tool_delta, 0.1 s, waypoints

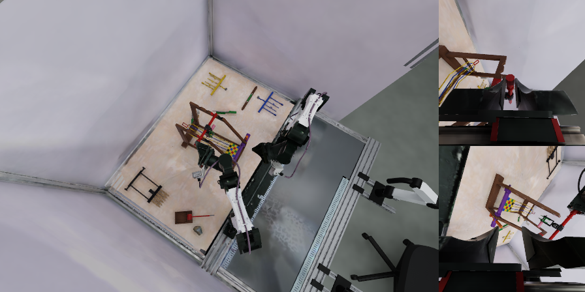R 204 1028 274, -63 77 -13, -77 -64 -8, 55. L -100 956 283, -88 10 46, -9 -100 4, 20. Camera 1298, 1 96 28, 100 -1 0

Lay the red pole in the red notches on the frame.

R496502509498504526501 L495513506496504500480
